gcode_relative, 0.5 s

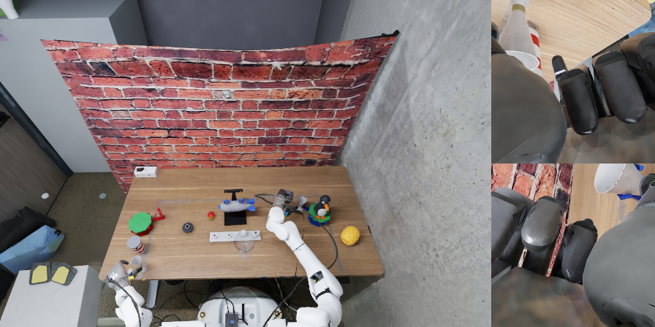R 668 -317 153, 25 -93 -27, -97 -25 -3, 60, tips -74 -129 230, -69 -203 231, -30 -140 134, -6 -137 140, 10 -146 127. L 337 502 110, 33 -10 -94, 30 96 0, 62, tips -67 135 220, -67 210 220, -28 154 120, -7 157 116, 12 162 110. Camera -71 -41 1339, 65 0 -76, -2 -100 -1

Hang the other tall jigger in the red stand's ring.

T1 G91 G1 X0.0 Y0.0 Z0.0 A0.0 B0.0 C0.0 S62.4
T2 G91 G1 X23.8 Y-8.1 Z-1.6 A0.0 B0.1 C0.5 S64.9
